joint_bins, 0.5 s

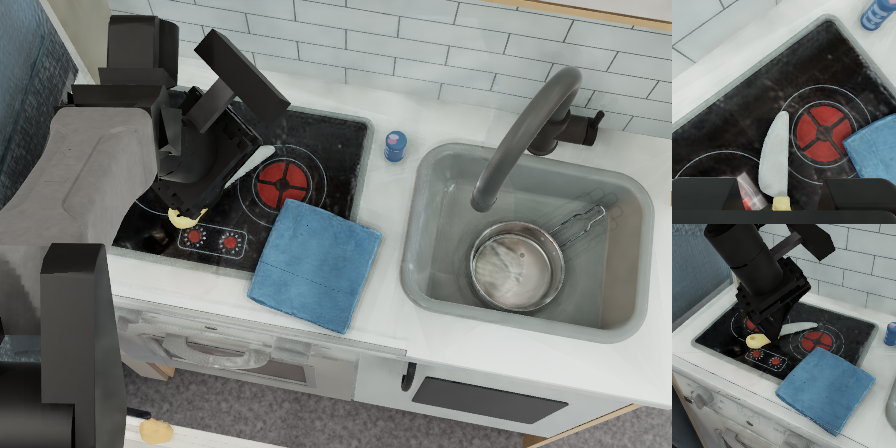R joints 10 111 70 -33 18 45, 376 41 84, 32 -27 -91, -61 -79 2, 15. Camera 92 -148 905, 32 6 -95, 18 -98 0

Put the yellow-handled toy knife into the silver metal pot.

96 85 98 134 115 89 29
